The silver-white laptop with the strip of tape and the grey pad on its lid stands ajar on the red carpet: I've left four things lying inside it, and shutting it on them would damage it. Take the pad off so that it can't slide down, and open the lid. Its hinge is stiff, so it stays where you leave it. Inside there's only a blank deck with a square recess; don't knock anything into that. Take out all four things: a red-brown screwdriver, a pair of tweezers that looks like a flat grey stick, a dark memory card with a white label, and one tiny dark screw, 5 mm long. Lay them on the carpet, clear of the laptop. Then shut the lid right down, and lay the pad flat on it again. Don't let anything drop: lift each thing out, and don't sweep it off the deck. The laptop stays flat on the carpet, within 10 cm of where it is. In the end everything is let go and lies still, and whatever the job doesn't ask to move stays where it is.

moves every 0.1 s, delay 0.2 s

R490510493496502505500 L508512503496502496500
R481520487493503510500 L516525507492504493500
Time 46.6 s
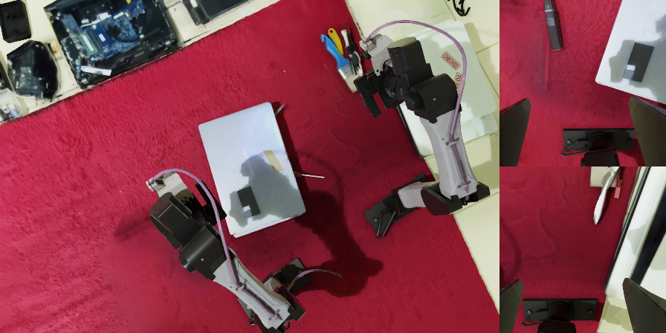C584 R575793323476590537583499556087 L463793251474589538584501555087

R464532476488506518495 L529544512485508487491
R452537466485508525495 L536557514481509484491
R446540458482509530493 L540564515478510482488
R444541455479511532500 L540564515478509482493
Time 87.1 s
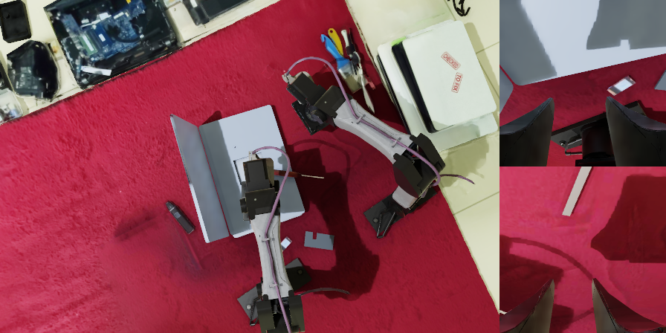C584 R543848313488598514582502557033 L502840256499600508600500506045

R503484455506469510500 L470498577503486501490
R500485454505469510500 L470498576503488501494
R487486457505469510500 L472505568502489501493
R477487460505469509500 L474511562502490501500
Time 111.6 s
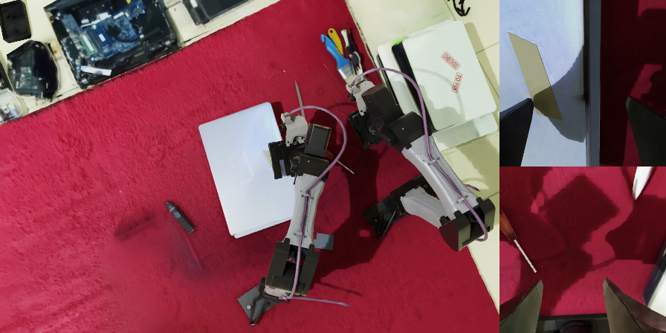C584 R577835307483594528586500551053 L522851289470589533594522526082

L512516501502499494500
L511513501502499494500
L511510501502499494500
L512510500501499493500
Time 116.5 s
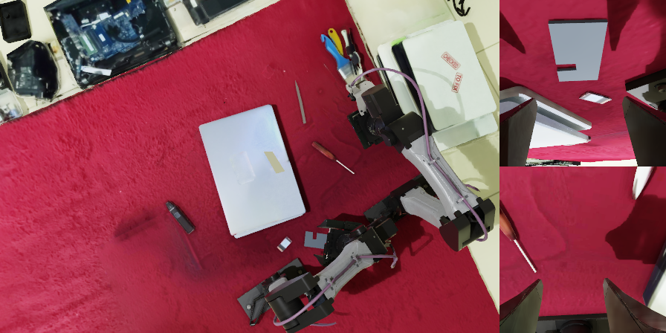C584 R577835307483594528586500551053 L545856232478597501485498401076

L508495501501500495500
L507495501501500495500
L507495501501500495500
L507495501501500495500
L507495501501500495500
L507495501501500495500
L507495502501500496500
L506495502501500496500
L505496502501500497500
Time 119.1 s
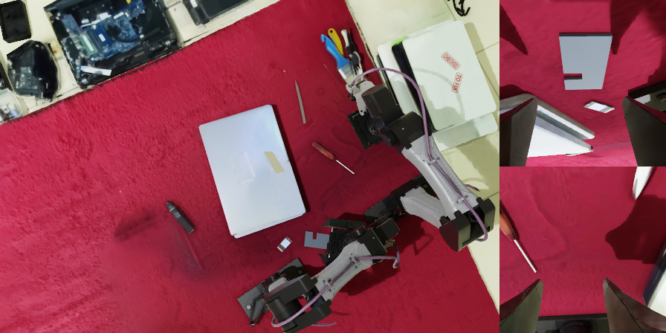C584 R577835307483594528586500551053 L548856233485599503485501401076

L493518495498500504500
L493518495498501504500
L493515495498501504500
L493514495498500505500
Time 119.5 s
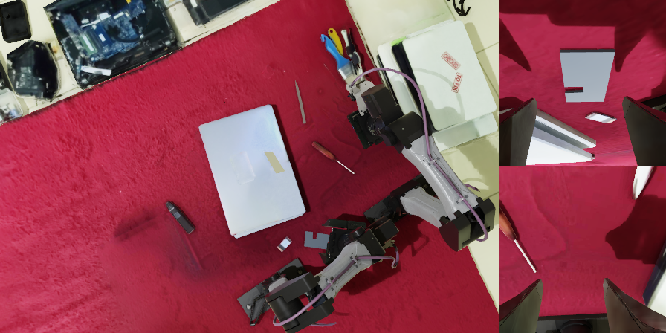C584 R577835307483594528586500551053 L549860233486599504485502401076

L493513495498500505500
L493512495498500504500
L492512495498500504500
L492512496498500504500
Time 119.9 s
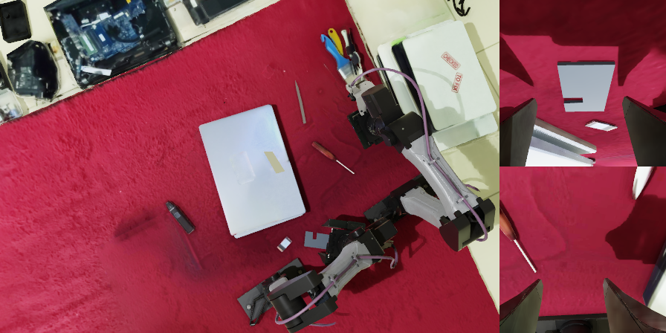C584 R577835307483594528586500551053 L549863233485599504484501401076

L492512496498500504500
L492512496498500504500
L492510496498500504500
L492509495498500505500
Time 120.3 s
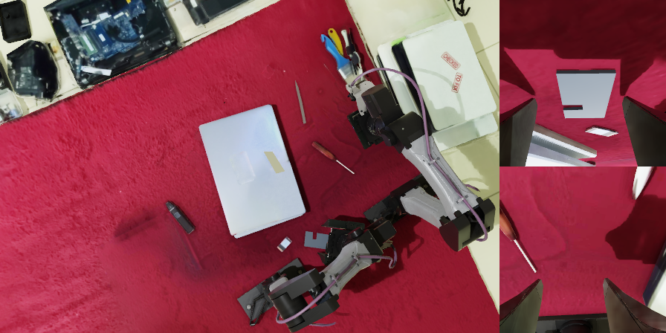C584 R577835307483594528586500551053 L549864233486599504484502401076

L492507496498500505500
L493507496498500504500
L493506496498500504500
L493506496498500504500
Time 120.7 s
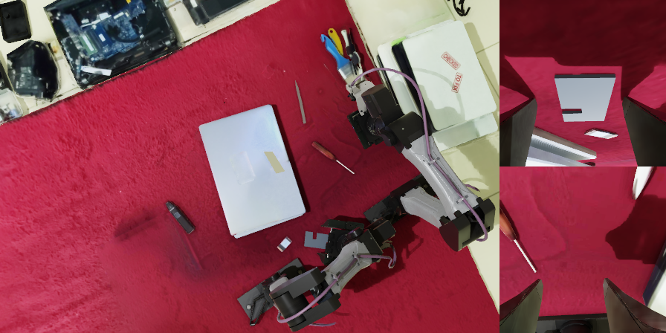C584 R577835307483594528586500551053 L549865233485599504484501401076

L493506496498500504500
L493506496498500504500
L493506496498500504500
L494505497498500503500
L494505497499500503500
L494505497499500503500
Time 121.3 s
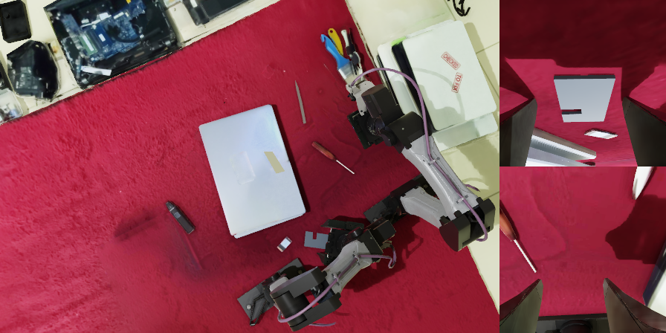C584 R577835307483594528586500551053 L549865233485599503484501401075

L494505497498500503500
L494505497498500503500
L494505497499500503500
L494505497499500503500
L494505497499500503500
L494505497498500503500
L494505497498500503460
L494505497499500503460
L495505499500500503460
L496504499500500502460
L496504499500500502460
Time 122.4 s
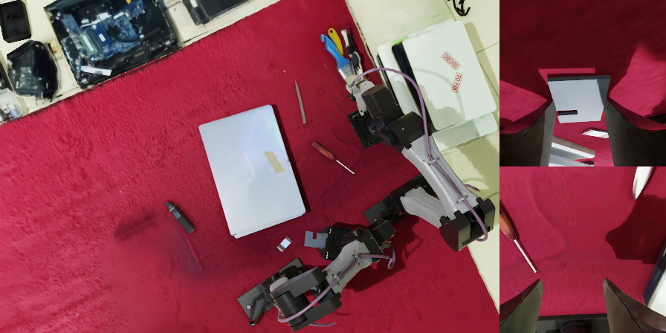C584 R577834307483594528586500551053 L548866232484599502484500401042

L496504499500500502460
L496504499
L496504499
L496504499
L496504499
L496491499
L496477499
L498459501
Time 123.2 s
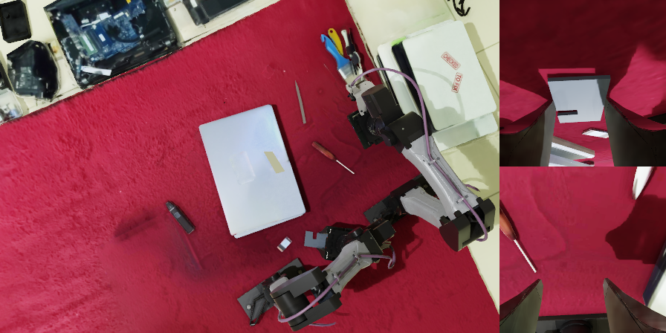C584 R577834307483594528586500551053 L548866232484599502484499401042

L509445508504500496490
L507442513505493494490
L499444513505486495490
L483463517505471496490
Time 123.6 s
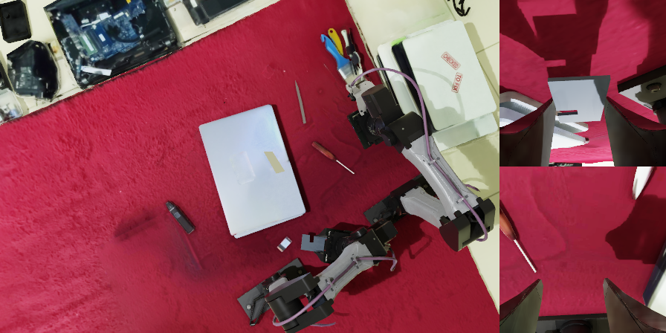C584 R577834307483594528586500551053 L545854230478598499484495401042

L473480521506457496490
L464491520505449497490
L462494518504446498490
L462494517504445498490
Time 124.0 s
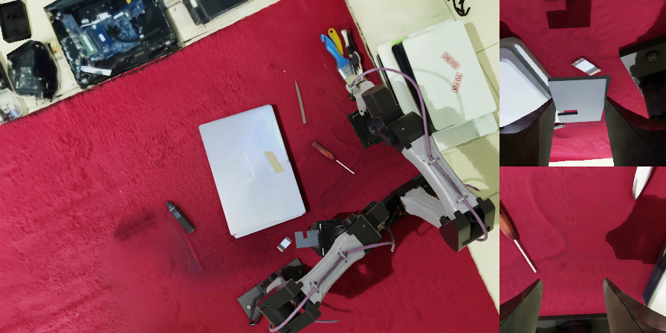C584 R577834307483594528586500551053 L538844236481598495515498401042

L462495517504445498490
L462495521504445499490
L462496525503445499490
L460498530503445500490
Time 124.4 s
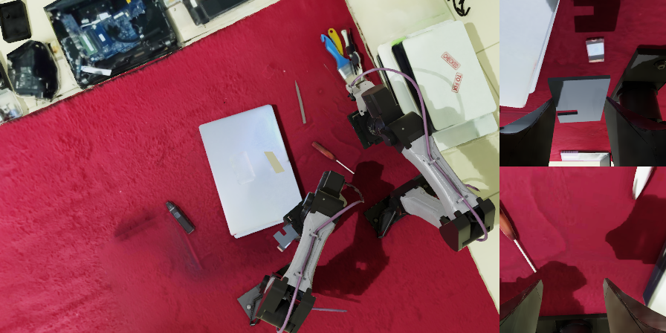C584 R577834307483594528586500551053 L523844242487598487568500427042

L458498533503445500490
L457498537503445500490
L456498540503445500490
L464509535502453500490
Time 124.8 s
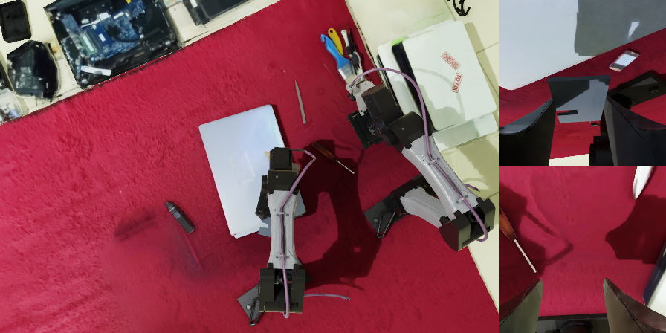C584 R577834307483594528586500551053 L509844251496598483598500478042

L472519528502461500490
L486525517501476500490
L494524511501486500490
L499519505501493500490
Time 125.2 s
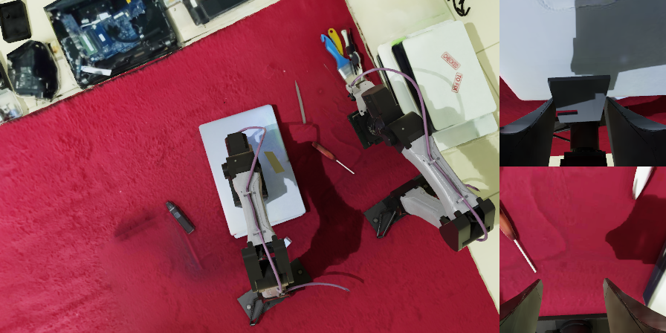C584 R577834307483594528586500551053 L497849261504599484597501524042

L500517498499495499490
L500512496498496499490
L499507496498497499490
L499504497498497500490
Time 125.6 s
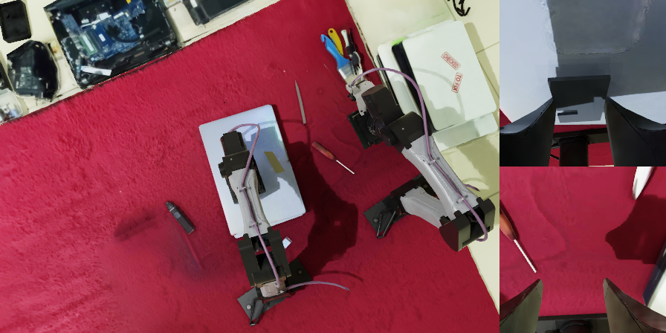C584 R577834307483594528586500551053 L496855263504599486595500530042

L499503497498497500490
L498503497498497500490
L498503497498497500490
L498503497498497500490
L498503498499497500490
L498503498499497500490
L498503497498497500490
L498503497498497500490
L498503497498497500490
L498503497
L498504497
L499505498
L499504498499499500514
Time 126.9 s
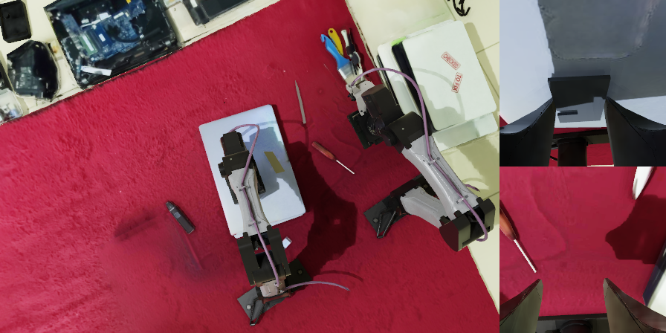C584 R577834307483594528586500551053 L496856263505599486595500532042

L499503498499499500508
L499503498499499500506
L499503499
L500503499
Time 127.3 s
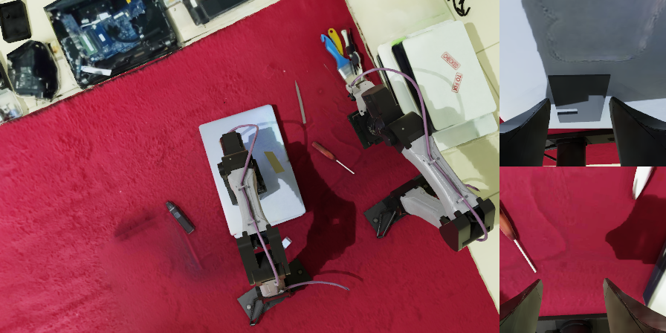C584 R577834307483594528586500551053 L496857263505599485595500532051

L500503499
L500503499
L500503499500500500517
L500503499500500500518
L499503498499500500511
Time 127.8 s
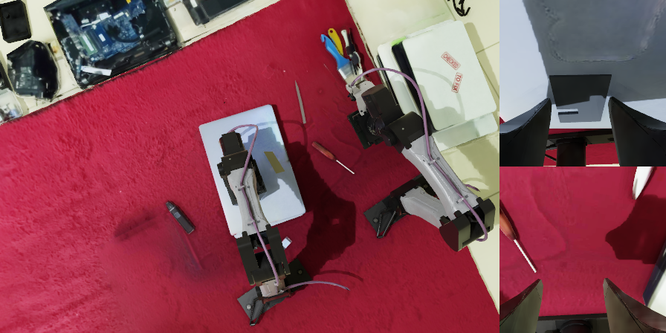C584 R577834307483594528586500551053 L496856263506599486594500533053

L497503497
L497503497
L497503497
L497488497
L497473497
L496453500500501502509
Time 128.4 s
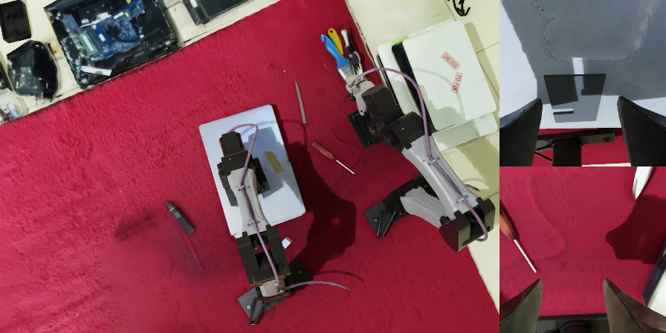C584 R577834307483594528586500551053 L497856263507599486594498534066

L493437510505501503509
L483433502508501504509
L474434491509501504500
L463449474509502504500
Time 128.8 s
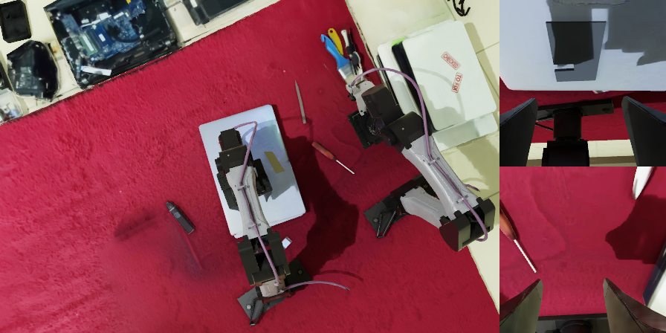C584 R577834307483594528586500551053 L497845260509597478594499535075

L456464466508503505500
L460476466506505505500
L469483468503506504500
L480488475502507503500
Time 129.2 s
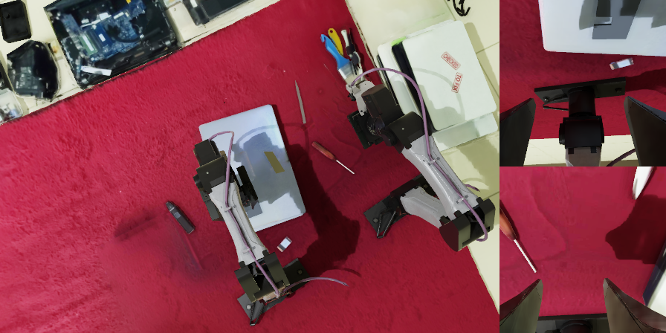C584 R577834307483594528586500551053 L486832253509598484592498539078

L486489480502506502500
L492489487502506503500
L496490492502505503500
L499490494502504503500
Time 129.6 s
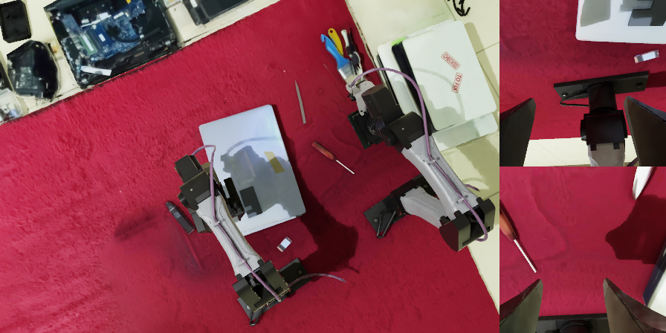C584 R577834307483594528586500551053 L479830246509598484593498537078

L500490495502503503500
L500490495502502503500
L499490495502502503500
L500490495502502503500
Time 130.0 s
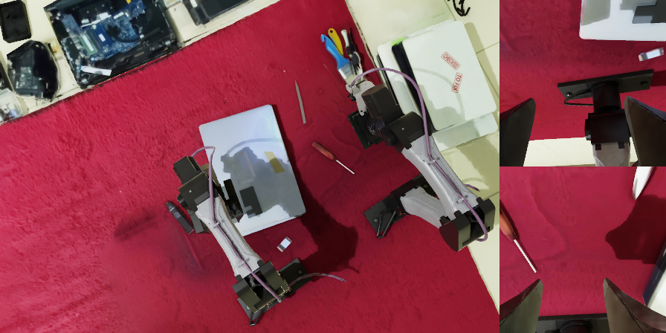C584 R577834307483594528586500551053 L478830246509598484594497535078

L500490495502502503500
L500490495502502503500
L499490495502502503500
L500490495502502503500
L499491496502502503500
L499493497
L499494497
L500494497
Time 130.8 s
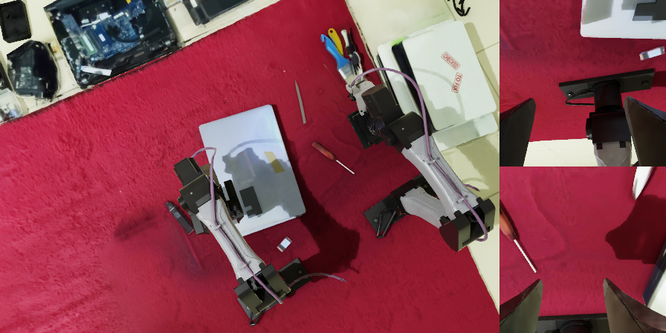C584 R577834307483594528586500551053 L478829245507599485594498534078

L500494497
L500494497
L500494497
L499494497
L499495498
L500497499
L500498499
hold
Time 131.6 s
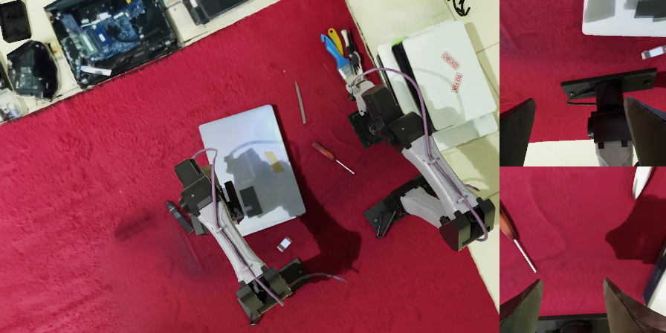C584 R577834307483594528586500551053 L478828245506599486594499533078

hold
hold
hold
hold
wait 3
